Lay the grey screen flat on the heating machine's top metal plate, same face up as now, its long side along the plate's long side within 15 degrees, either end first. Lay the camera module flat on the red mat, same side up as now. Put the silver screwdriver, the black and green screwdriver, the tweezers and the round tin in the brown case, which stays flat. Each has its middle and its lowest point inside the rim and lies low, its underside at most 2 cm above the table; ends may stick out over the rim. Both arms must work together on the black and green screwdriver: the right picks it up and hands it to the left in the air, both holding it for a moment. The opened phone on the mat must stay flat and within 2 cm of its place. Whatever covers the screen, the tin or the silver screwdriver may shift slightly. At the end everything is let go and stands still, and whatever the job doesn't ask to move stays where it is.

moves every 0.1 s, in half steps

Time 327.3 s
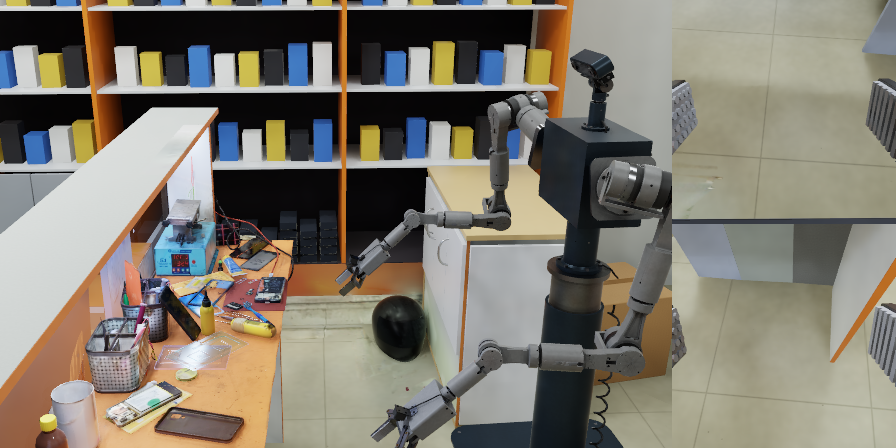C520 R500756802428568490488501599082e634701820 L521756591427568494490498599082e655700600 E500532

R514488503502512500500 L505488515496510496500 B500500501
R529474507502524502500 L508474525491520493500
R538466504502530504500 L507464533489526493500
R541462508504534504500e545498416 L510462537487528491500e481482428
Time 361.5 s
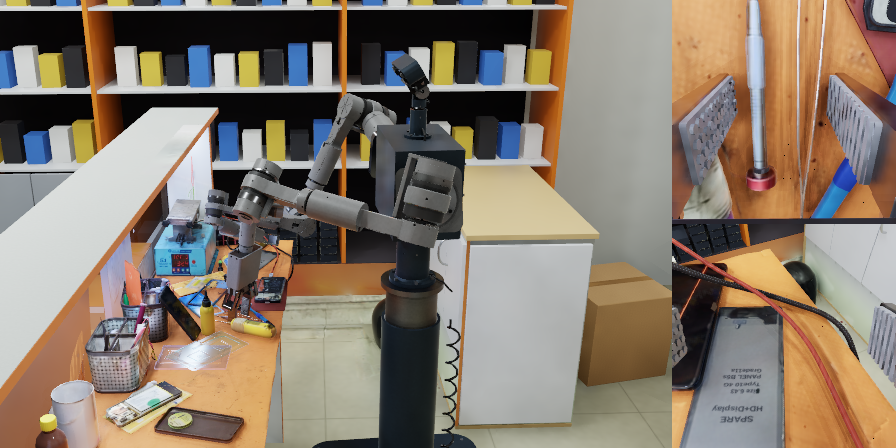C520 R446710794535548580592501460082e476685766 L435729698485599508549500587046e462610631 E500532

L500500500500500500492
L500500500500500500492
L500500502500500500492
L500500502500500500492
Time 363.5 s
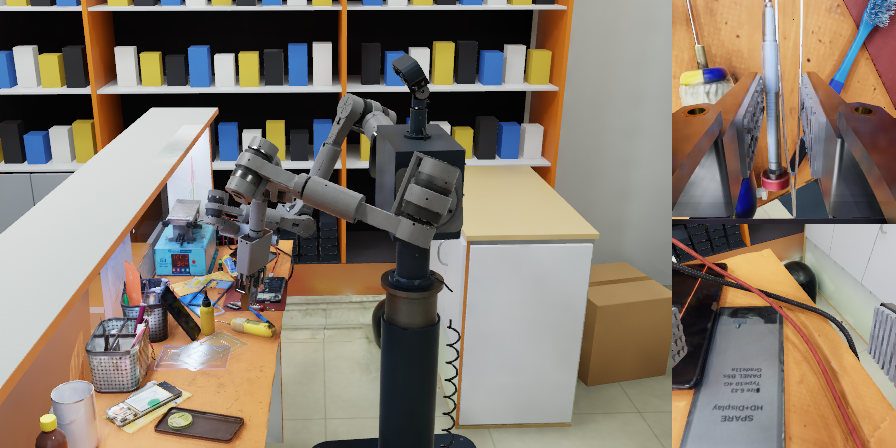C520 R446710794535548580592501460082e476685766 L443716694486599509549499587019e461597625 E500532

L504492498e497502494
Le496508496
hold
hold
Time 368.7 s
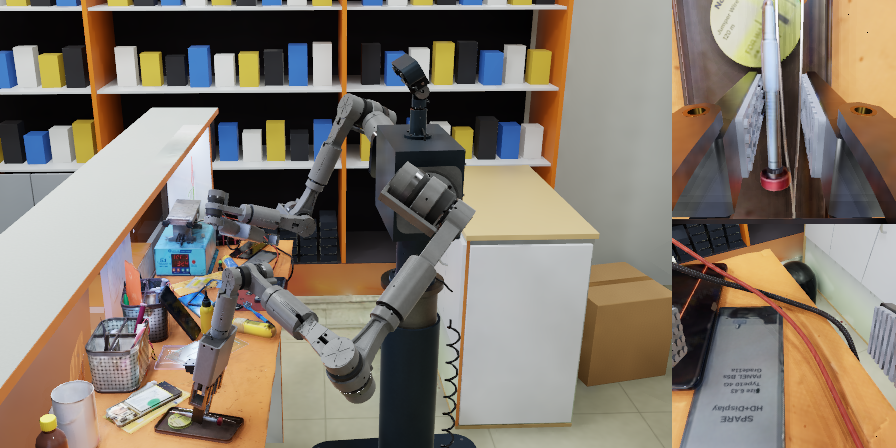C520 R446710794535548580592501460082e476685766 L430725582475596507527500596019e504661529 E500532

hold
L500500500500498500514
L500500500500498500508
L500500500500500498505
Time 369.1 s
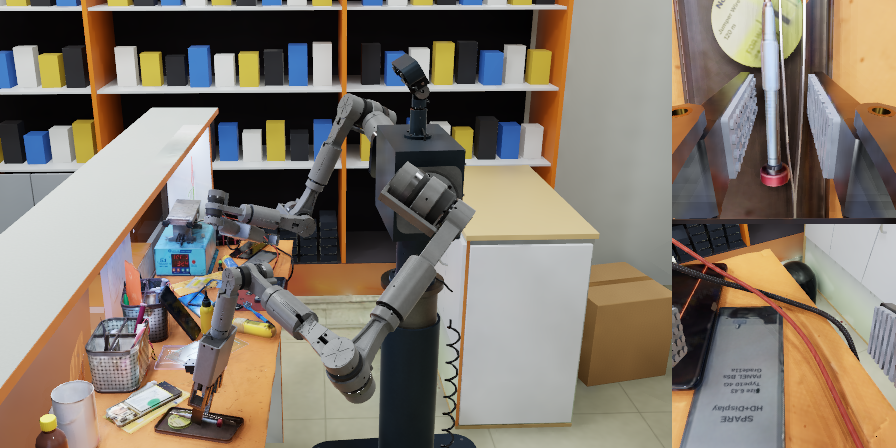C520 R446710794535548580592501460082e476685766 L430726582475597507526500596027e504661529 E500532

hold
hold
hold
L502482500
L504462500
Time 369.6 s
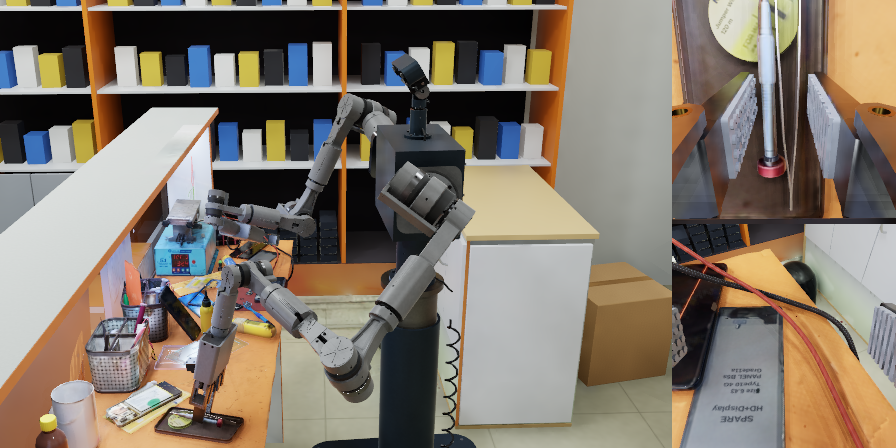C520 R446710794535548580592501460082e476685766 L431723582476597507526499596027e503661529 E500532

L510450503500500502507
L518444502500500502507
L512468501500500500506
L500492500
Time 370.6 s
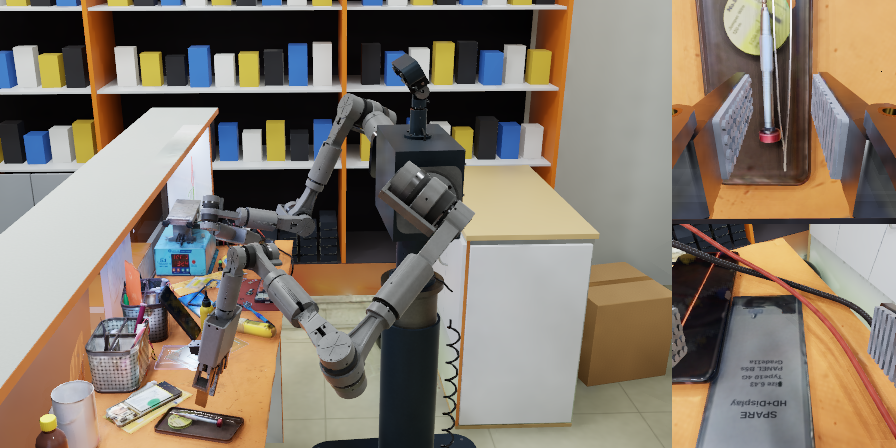C520 R441716797534548581592502460082e475685766 L433715583475597507526500597032e502658527 E500532

R474562513e492492485
R493528505e495496493
R500504500
hold
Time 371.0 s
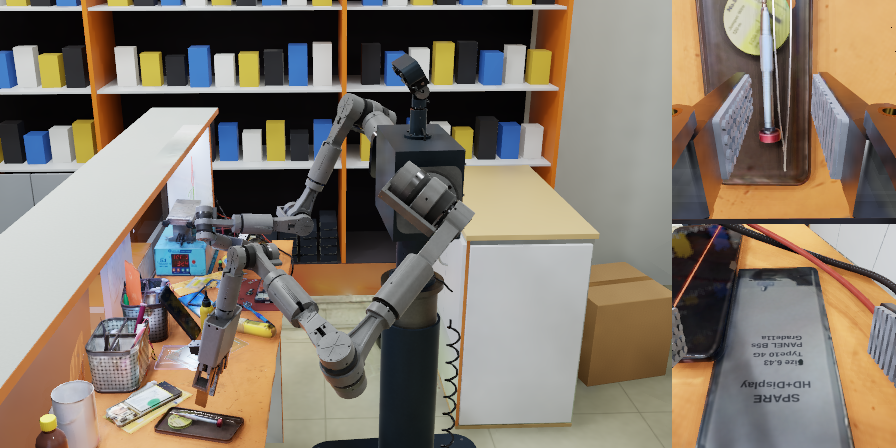C520 R440722798535548580591501460082e475684764 L433715583475597507526500597032e502658527 E500532

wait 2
R500504502498502500500
R500508502
R500510500
R500508500e488496517
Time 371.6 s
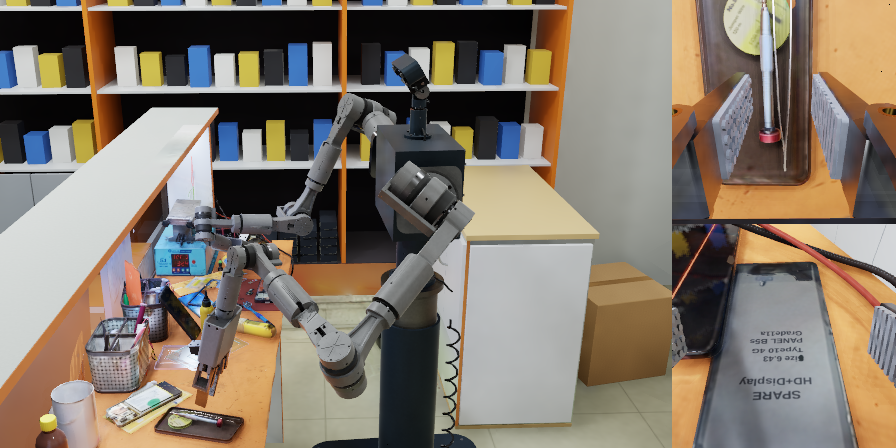C520 R440724798536549579591500459082e474684764 L433715583475597507526500597032e502658527 E500532

R500506500e486496521
R496506504
R500508502
R502508500
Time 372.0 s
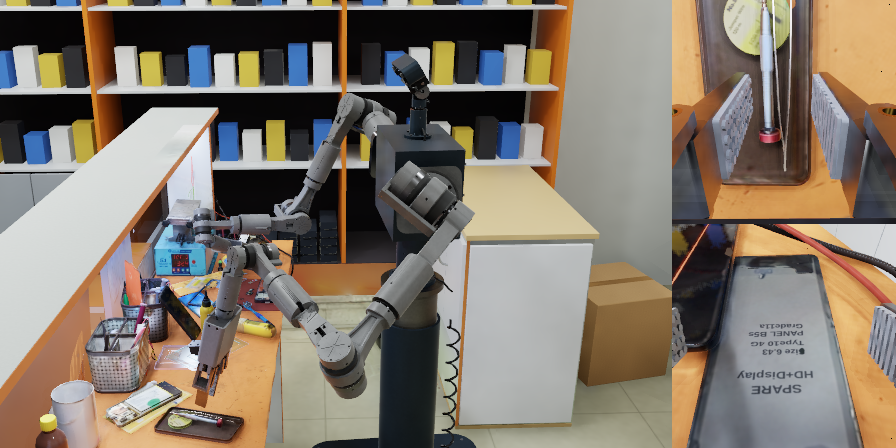C520 R439725798536549580591500459082e473683767 L433715583475597507526500597032e502658527 E500532

R500508500e491496511
R500506500e488496515
R498506504
R500508500
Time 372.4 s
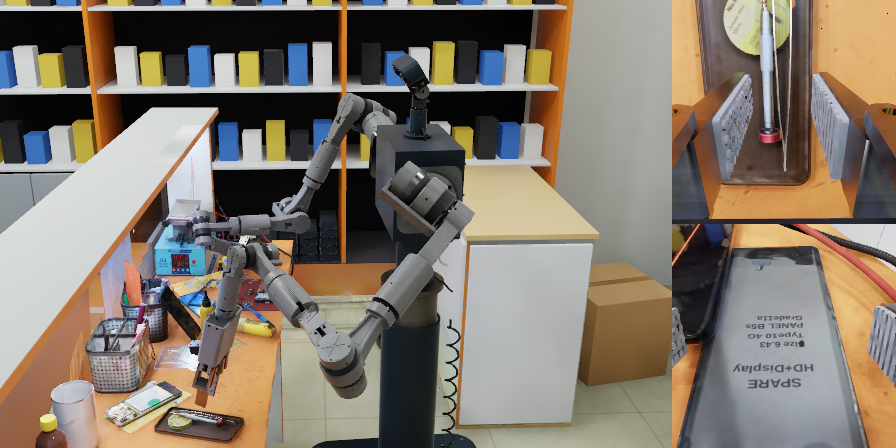C520 R440727798536549580591500459082e472683768 L433715583475597507526500597032e502658527 E500532

R502508500
R500508500
R500508500e491496509
R500508500e489494513
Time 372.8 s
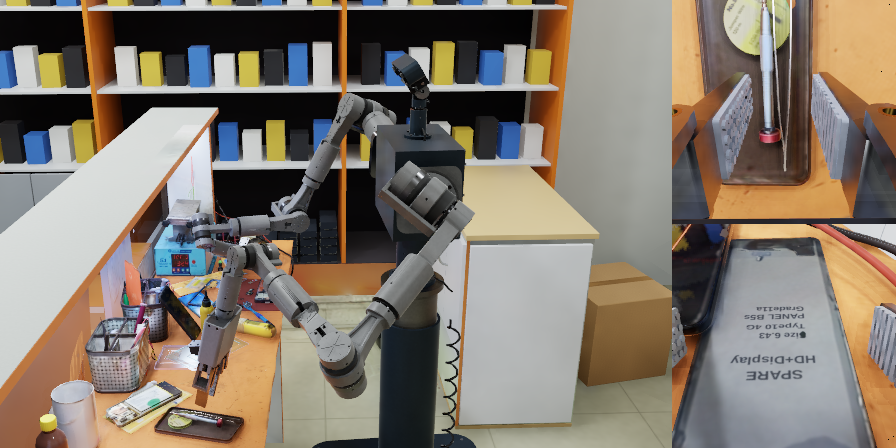C520 R439728798536549579591500459082e471683769 L433715583475597507526500597032e502658527 E500532

R500500500
R500500500
hold
hold
hold
R500498500
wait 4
R500500500500500498495
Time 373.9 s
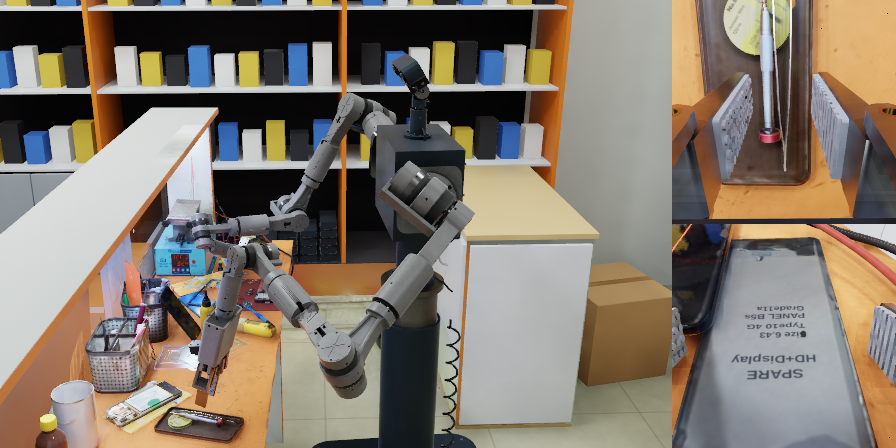C520 R439728798536549580591500458082e471683770 L433715583475597507526500597032e502658527 E500532

R500500500500500498495
R500500500498500500490
R500500500500500500490
R500500502500500500490
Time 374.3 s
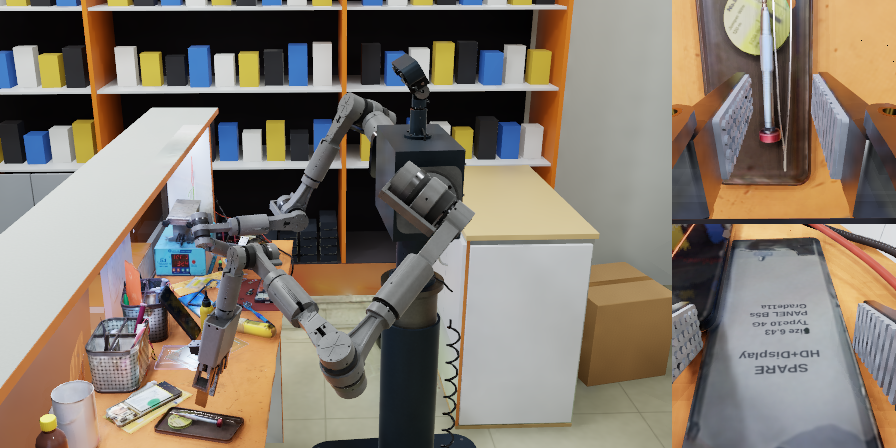C520 R439728797536549579591500459071e471682770 L433715583475597507526500597032e502658527 E500532

R502502502500500500490
R500500500500500500495
R500502500500500500495
R508500497498500500495
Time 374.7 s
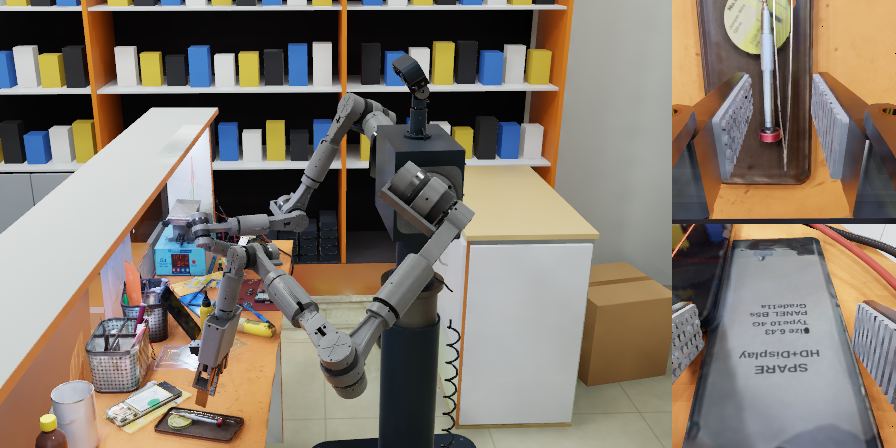C520 R439728797536549579591500459071e471683770 L433715583475597507526500597032e502658527 E500532

R515498496498500502505
R511494495494500503500
R507490493490500503500
R499488492487500505500
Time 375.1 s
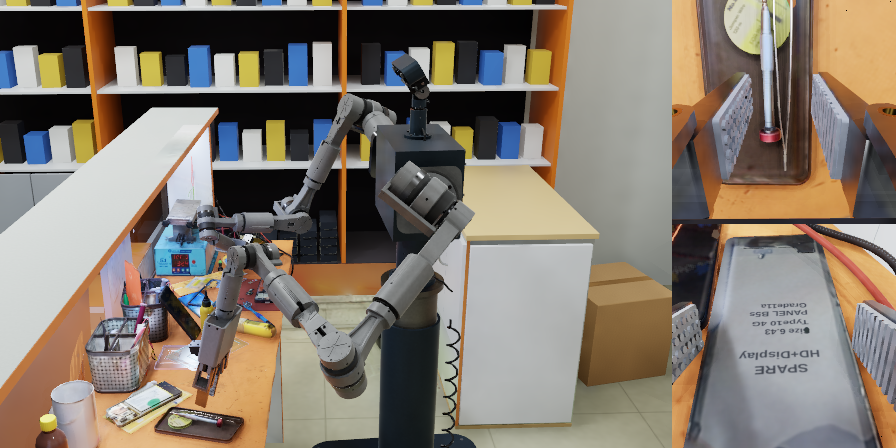C520 R441726796535555576591500459071e473685772 L433715583475597507526500597032e502658527 E500532

R495486489485500506500e495502526
R492490483491500505500e491494511
R488492481
R490496481
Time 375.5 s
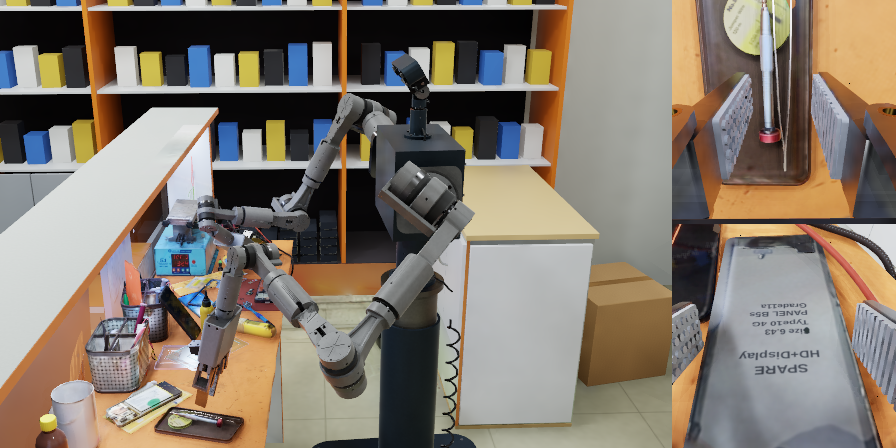C520 R440724793534560573591500458071e471684773 L433715583475597507526500597032e502658527 E500532

R490496481
R490496477
R492498479
R490496479
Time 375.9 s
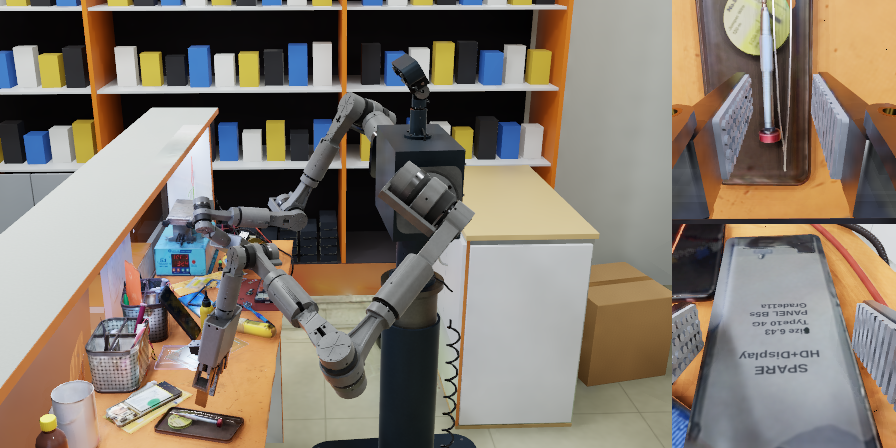C520 R438724788533559573591500458071e469681769 L433715583475597507526500597032e502658527 E500532

R488496477
R492496479
R491486475500498498500
R487476467502496498500e476472481
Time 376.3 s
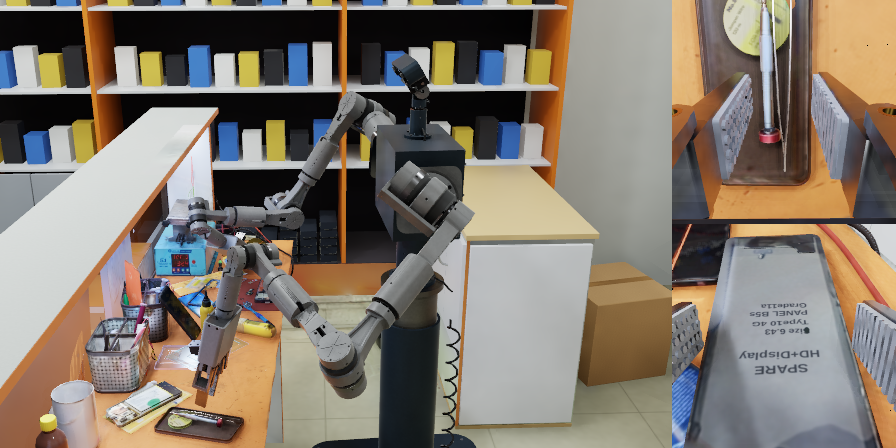C520 R436722783533559573591500459071e467678765 L433715583475597507526500597032e502658527 E500532

R478454478506488497500e473472493
R470436495512480497500
R463426508514474499500
R460420518514468497500
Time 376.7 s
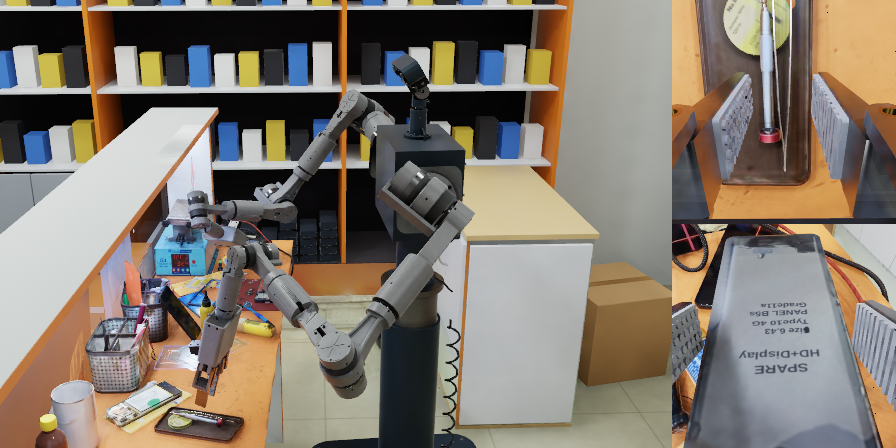C520 R430708782522552583597500475071e462673765 L433715583475597507526500597032e502658527 E500532

R476454514508482499500
R493490505
hold
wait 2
R496496502502496500500e502502500
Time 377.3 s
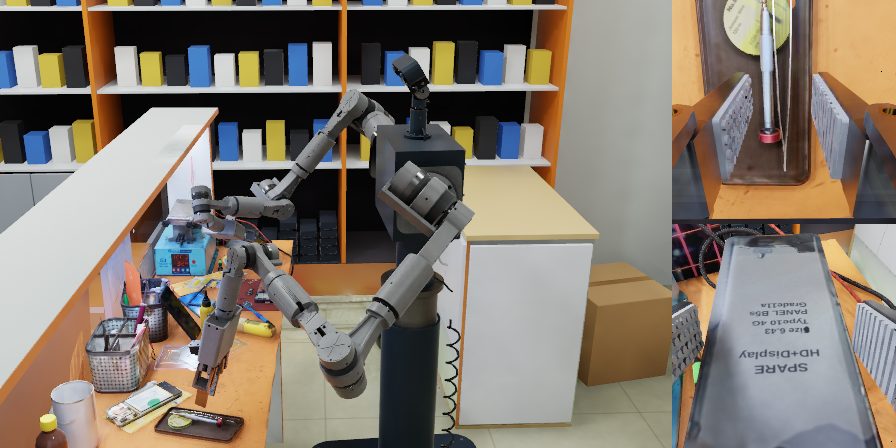C520 R428703783517550585598501480071e460672767 L433715583475597507526500597032e502658527 E500532

R483486506502490500500e504506500
R471472509504482500500e508508499
R465456512508474501500e512512499
R464444514510472501500e516514500
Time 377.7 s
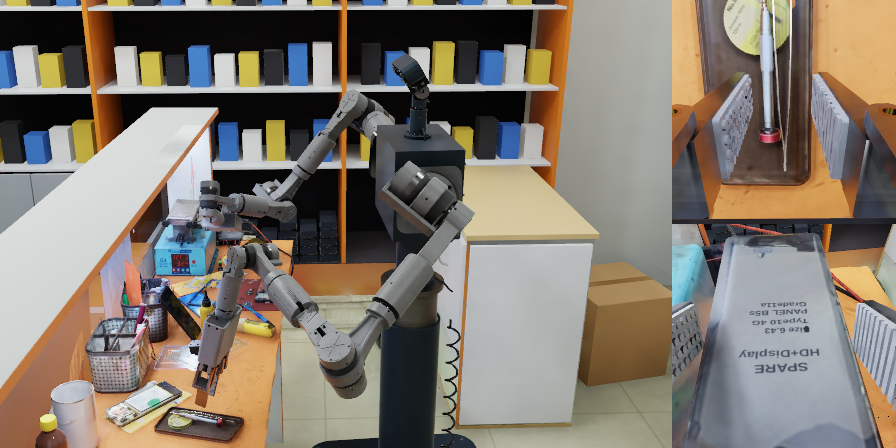C520 R421695786503545589600502495071e462674767 L433715583475597507526500597032e502658527 E500532

R470438515512474501500e516514500
R478434514514478499500e514514497
R487438513514484499500e514512497
R495452510510488499500e510508499
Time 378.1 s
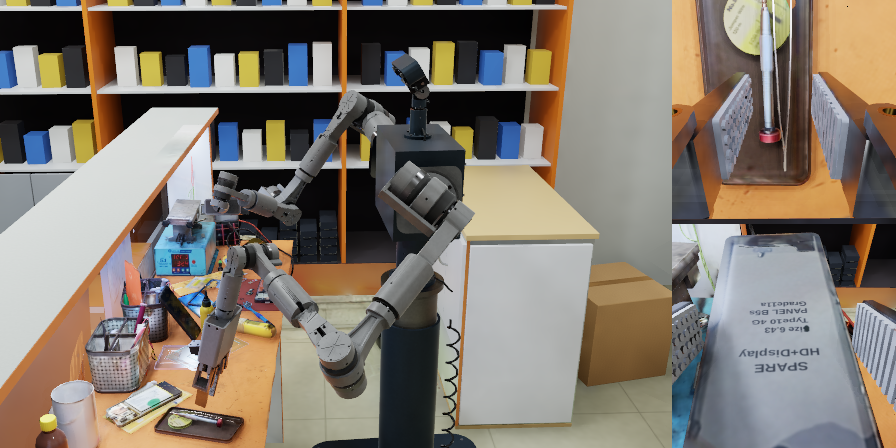C520 R417682789490536593599501511071e465677767 L433715583475597507526500597032e502658527 E500532

R499470506506494499500e506506501
R502490504e502502500
R500498500
hold
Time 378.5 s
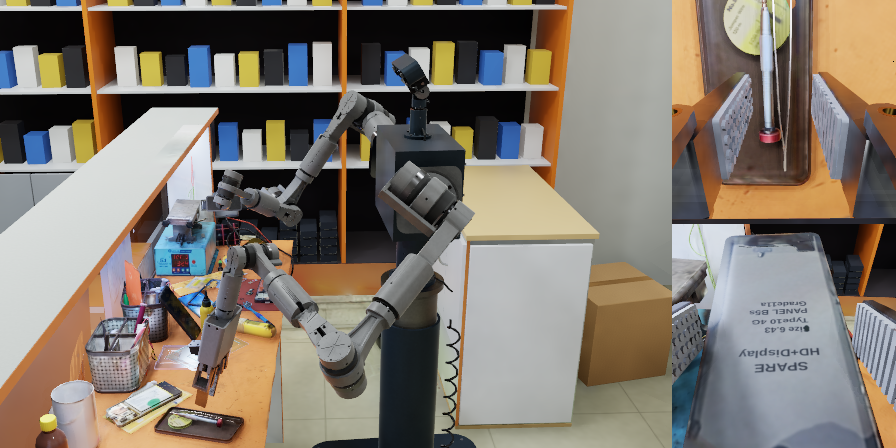C520 R417679789488534593599501512071e465677767 L433715583475597507526500597032e502658527 E500532

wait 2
R490500501e496498502
R462494500504498502500e482484498
R430488499506496503500e466466496
R409486501506498503500e452452493
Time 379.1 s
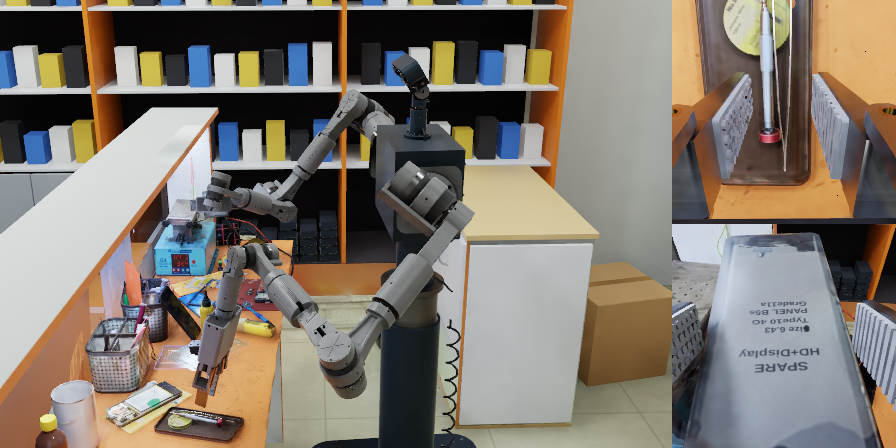C520 R406678789486531594599501515071e461672766 L433715583475597507526500597032e502658527 E500532

R403490506504500504500e449442491
R408494511500500504500e450438493
R424500512498502502500e456442493
R445500510496504504500e467450492
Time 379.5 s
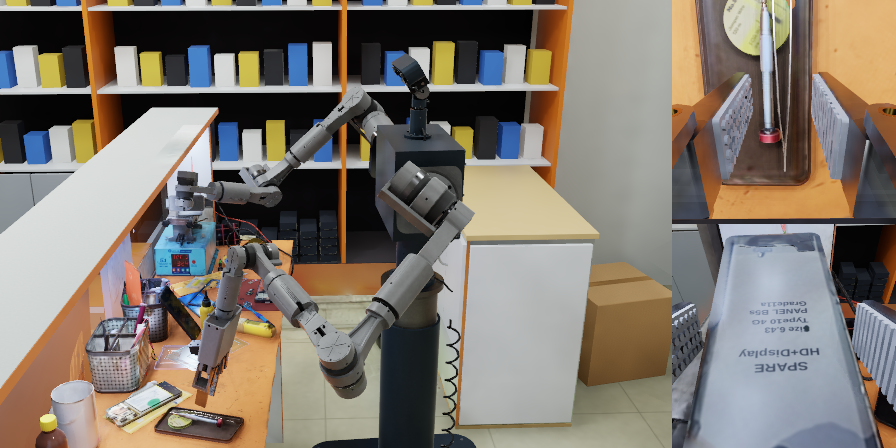C520 R388678791485532594599504514071e451661764 L433715583475597507526500597032e502658527 E500532

R469500507e480470496
R488498503e492488499
hold
hold
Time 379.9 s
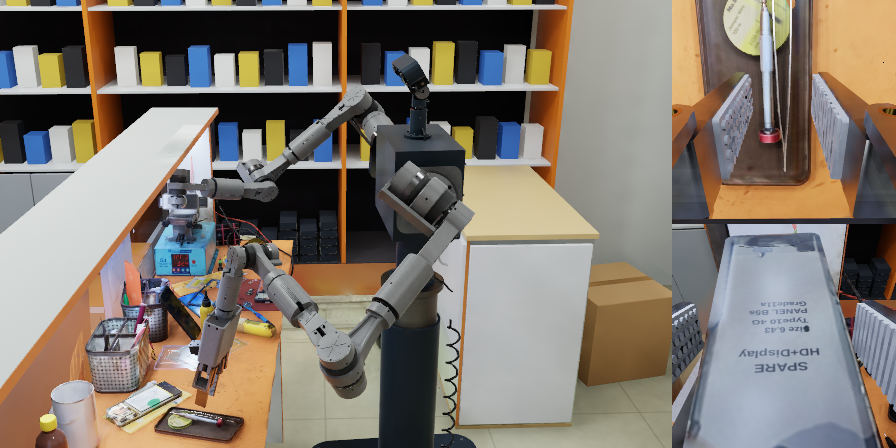C520 R385678792486532594599505513071e449657764 L433715583475597507526500597032e502658527 E500532

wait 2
R500506500496500500500
R500512500492500499500
R500514502490500499500
R500514502492500497500
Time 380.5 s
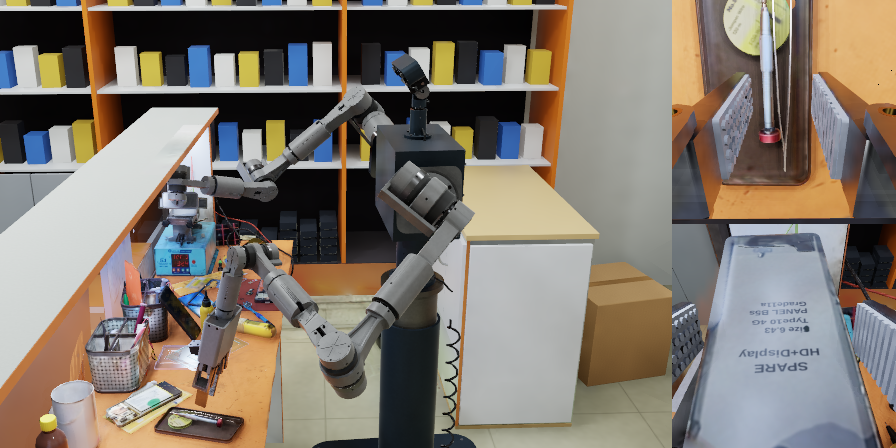C520 R385680792486538592599505513071e449657765 L433715583475597507526500597032e502658527 E500532

R500508500
R500506500496500500500
R500510500494500499500
R500510500494500499500
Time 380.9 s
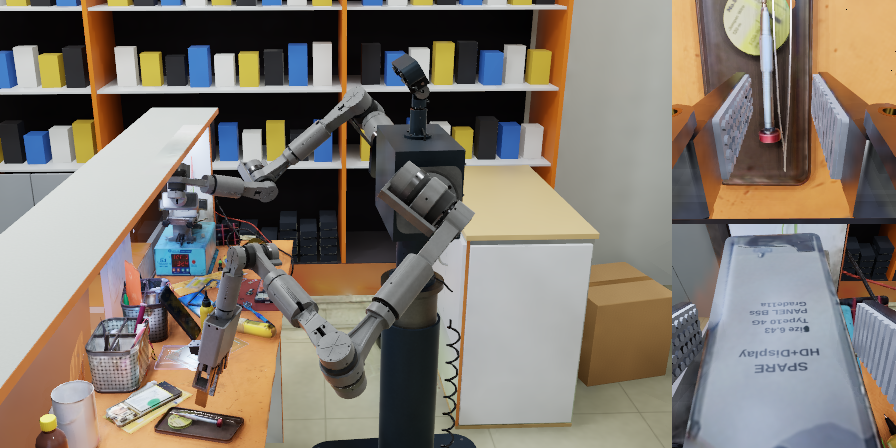C520 R385681792486541590599505513071e449658765 L433715583475597507526500597032e502658527 E500532

R500504500
hold
R500502500500500500514
R502502500500500500511
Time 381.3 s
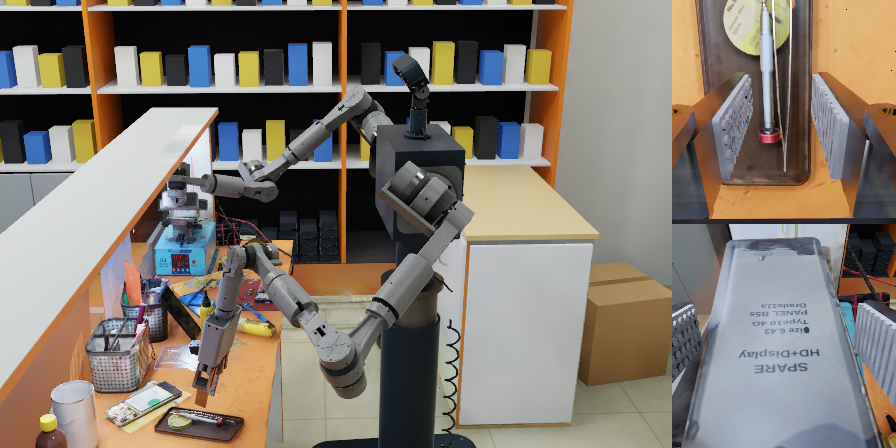C520 R385682792486542590599505513074e449658765 L433715583475597507526500597032e502658527 E500532

R502500500500500500509
hold
hold
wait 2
R500492500504500500496
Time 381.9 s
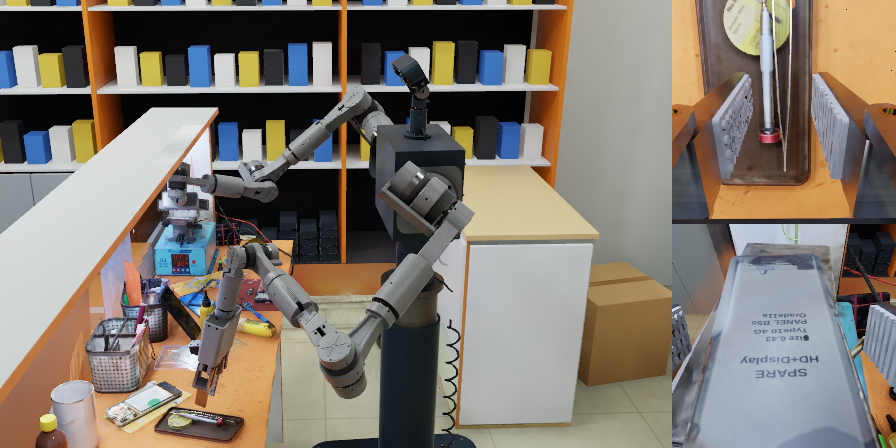C520 R385682792486541590599505513079e449658765 L433715583475597507526500597032e502658527 E500532

R500482500510500501500
R498480500512500501495
R498482500512500501490
R500490498508500501490
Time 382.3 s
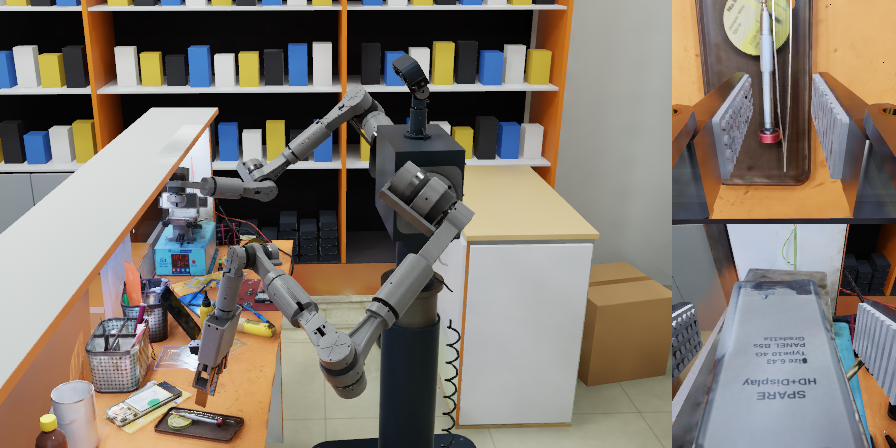C520 R385678792487534593599504513068e449657764 L433715583475597507526500597032e502658527 E500532

R500498498502500500490
R500500500500500500490
R500500500500500500490
R500500500500500500490
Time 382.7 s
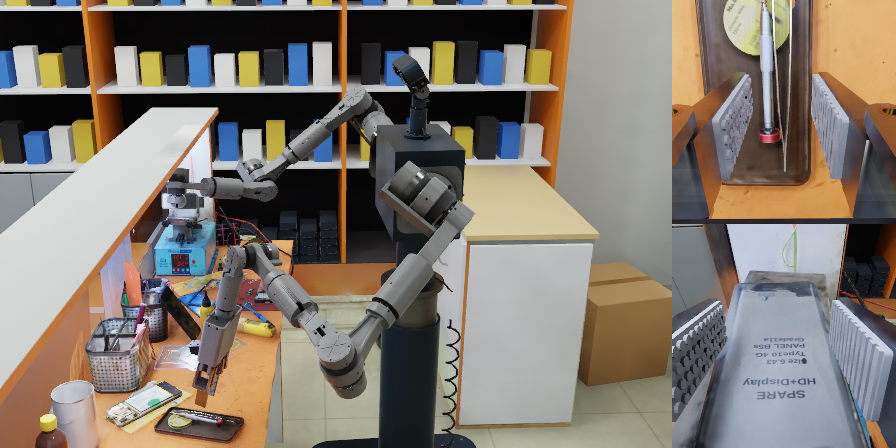C520 R385678792486533593599504513050e449657764 L433715583475597507526500597032e502658527 E500532

R502500500500500500490
R500500500500500500490
R500500500500500500490
R500500500500500500490
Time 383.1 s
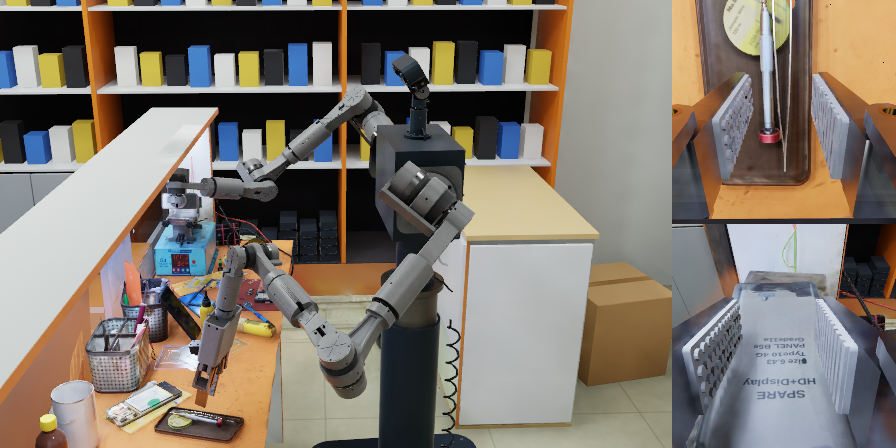C520 R385678792486533593599504513035e449657764 L433715583475597507526500597032e502658527 E500532

R500500500500500500490
R500500500500500500490
hold
hold
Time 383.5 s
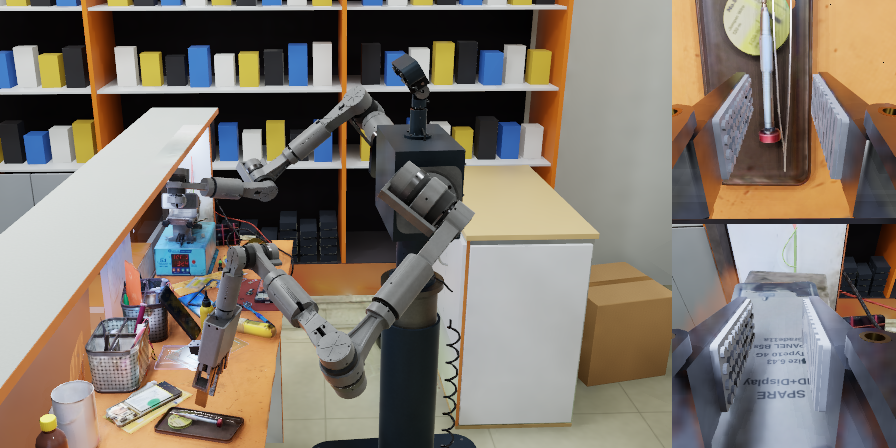C520 R385678792486533593599504513024e449657764 L433715583475597507526500597032e502658527 E500532

hold
R505500488e502502498
R514496459502492502500e505504490
R526492424504484502500e511508487
R540492402504478502500e514508477
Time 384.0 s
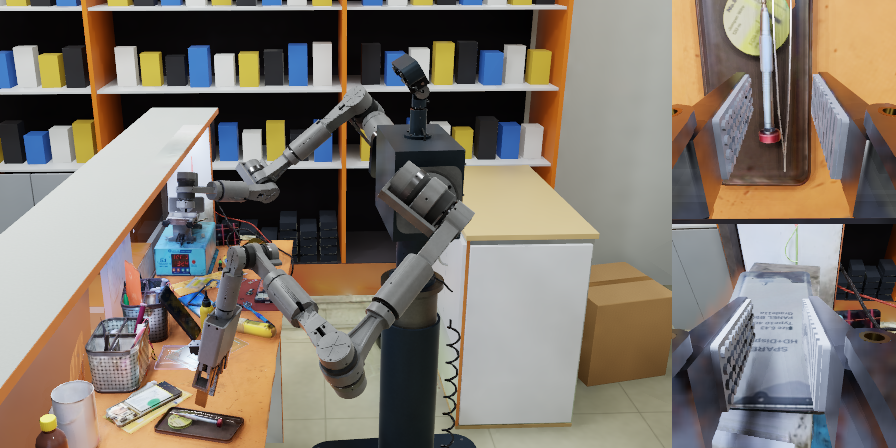C520 R390677781479531593598505520024e450658761 L433715583475597507526500597032e502658527 E500532

R554496391504474502500e516510478
R559498396506472503500e517508476
R561500412506474501500e516508478
R553502433504478498500e512504483
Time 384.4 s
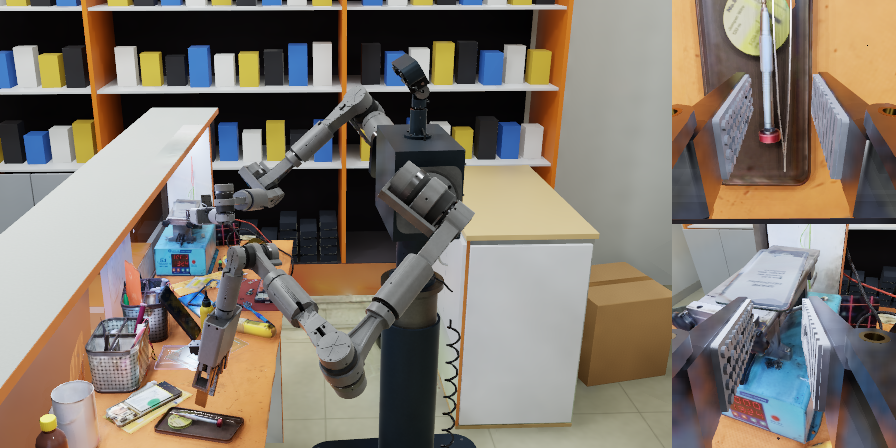C520 R402676760461528588592505539024e454659757 L433715583475597507526500597032e502658527 E500532

R534502459502486498500e507502489
R510500485e503502494
hold
hold
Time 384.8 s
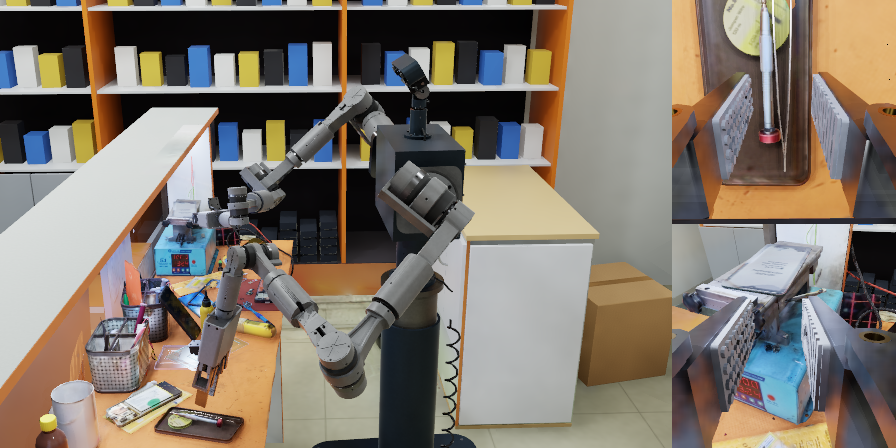C520 R406677757457527586590504543024e454660756 L433715583475597507526500597032e502658527 E500532

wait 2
R495512506e499504506
R482542518502496502500e500512522
R470576533504492502500e500520540
R475598548504492498500e501524548
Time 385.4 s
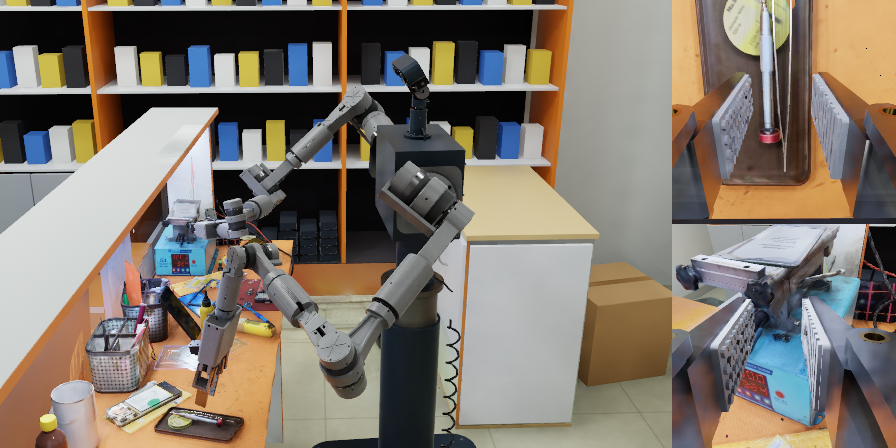C520 R401688761453526585588505547024e454662761 L433715583475597507526500597032e502658527 E500532

R483594550e503522547
R492564537500498498500e503516530
R498526516e500506516
R500504504
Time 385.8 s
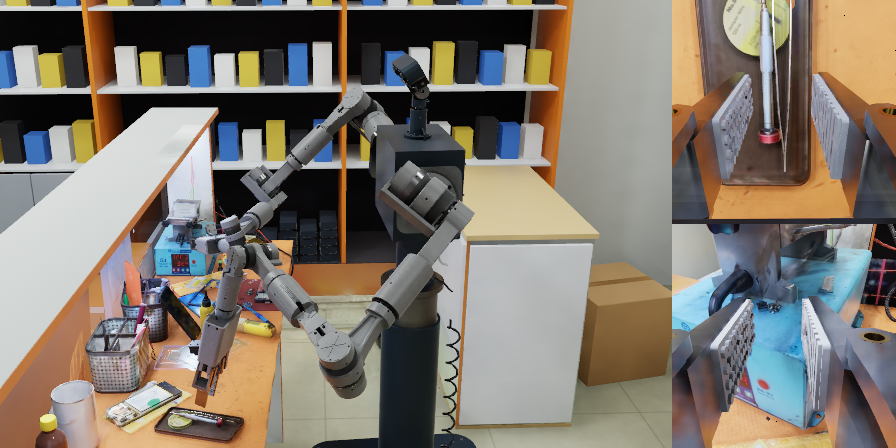C520 R399699767453526584588504548024e455665767 L433715583475597507526500597032e502658527 E500532

hold
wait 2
R498502502502500502500
R495504506504500502500
R497504508504500500500
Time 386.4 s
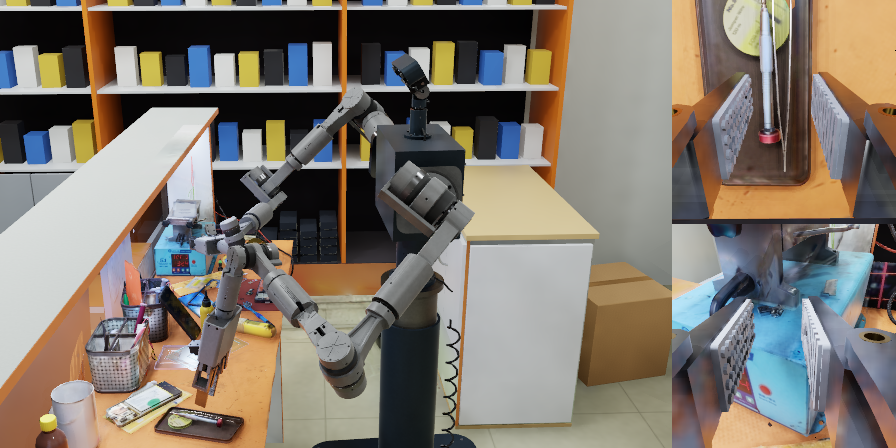C520 R398699768452524584587504548024e455665767 L433715583475597507526500597032e502658527 E500532

R495502508506498503500
R495502508506498503495
R495504508
R495504508504500502500
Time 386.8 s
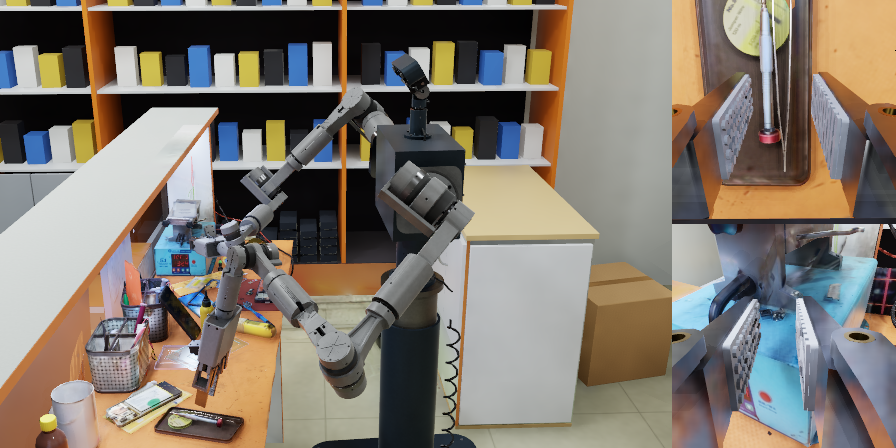C520 R397700769451521585587503549018e455665768 L433715583475597507526500597032e502658527 E500532

R495502510506500503500
R495504508506500501500
R495504508504498502500
R495502508504498502500
